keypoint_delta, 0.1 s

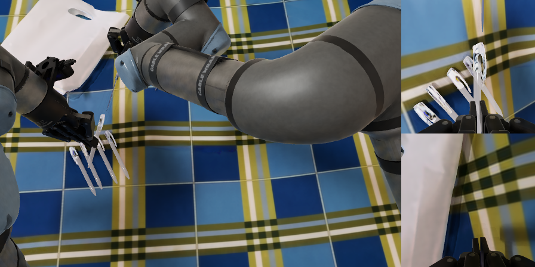R -184 811 695, -50 87 7, 86 50 -12, 6. L -228 806 465, 47 88 -6, 87 -48 -10, 7. Camera 844, 1 86 52, 100 -1 0

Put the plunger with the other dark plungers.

R511501517506503502496497502 L500496474468519516479507508
